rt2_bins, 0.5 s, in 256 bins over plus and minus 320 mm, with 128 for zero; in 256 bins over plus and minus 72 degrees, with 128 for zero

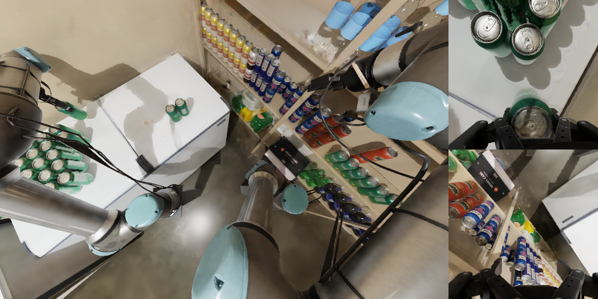R 370 -359 421, 46 0 -89, 0 100 0, 88. L 535 835 131, 0 0 -100, 41 91 0, 63. Camera 76 2 768, 27 -5 -96, -6 -100 3

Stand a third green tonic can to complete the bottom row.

0 128 128 128 128 128 128 0 143 68 132 128 128 114 186
